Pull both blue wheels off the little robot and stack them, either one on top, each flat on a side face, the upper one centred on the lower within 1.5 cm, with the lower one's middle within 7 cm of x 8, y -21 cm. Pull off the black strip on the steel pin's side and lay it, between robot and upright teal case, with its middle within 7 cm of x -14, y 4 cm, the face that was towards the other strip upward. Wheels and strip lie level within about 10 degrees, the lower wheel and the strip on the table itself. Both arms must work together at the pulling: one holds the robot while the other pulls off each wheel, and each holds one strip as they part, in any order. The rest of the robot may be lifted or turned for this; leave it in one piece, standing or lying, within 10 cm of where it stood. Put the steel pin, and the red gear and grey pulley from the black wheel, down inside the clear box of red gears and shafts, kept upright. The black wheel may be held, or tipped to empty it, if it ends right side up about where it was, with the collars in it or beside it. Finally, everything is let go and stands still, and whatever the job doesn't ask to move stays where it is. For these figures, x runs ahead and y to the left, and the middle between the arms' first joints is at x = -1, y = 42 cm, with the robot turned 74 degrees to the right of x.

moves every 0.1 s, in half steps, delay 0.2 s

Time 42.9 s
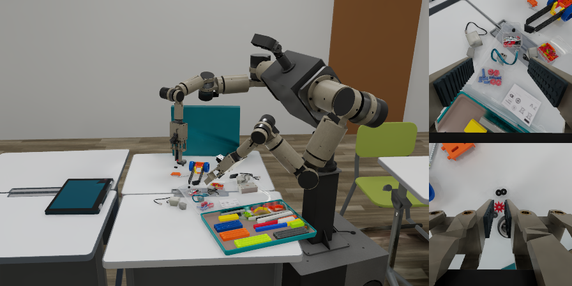C520 R456698731496600496419499558014e489610790 L497680631447573543563500577067e587663606

R535454438492496505500
R535454438492496505500
R535454438492498505500
R534454438490498505500
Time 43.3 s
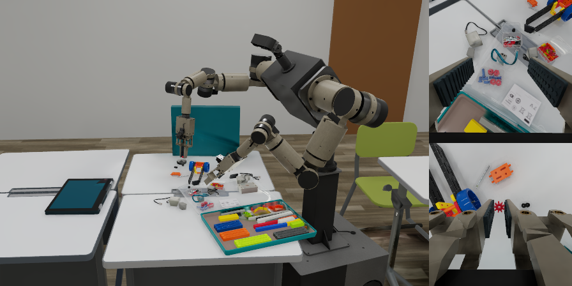C520 R463688718492599489418500557014e490604786 L497680631447573543563500577067e587663606

R534454438490496505500
R536454437492496505500
R536454437492498505500
R535454438492498505500
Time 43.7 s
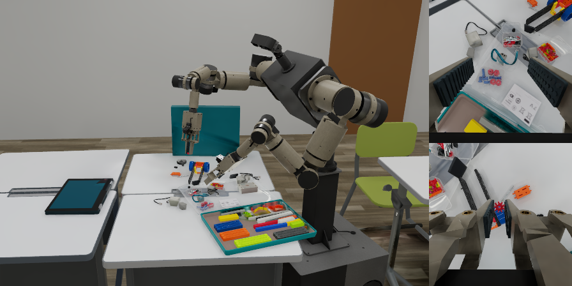C520 R471678704489598482416500555014e493599781 L497680631447573543563500577067e587663606

R535454440492498505500
R535454438492498505500
R519474465
R505494493
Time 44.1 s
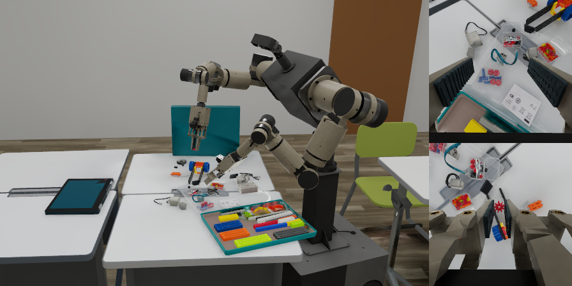C520 R479668691485596476416500554014e497594774 L497680631447573543563500577067e587663606

hold
hold
hold
hold
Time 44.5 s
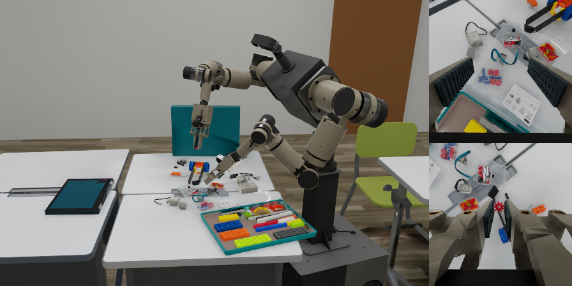C520 R480666688485595475415500553014e499592772 L497680631447573543563500577067e587663606

Re504472500
Re511442500
R494500504e517434495
R490500503e524432492
R485492499e532426488
R475486499497500508500e540422485
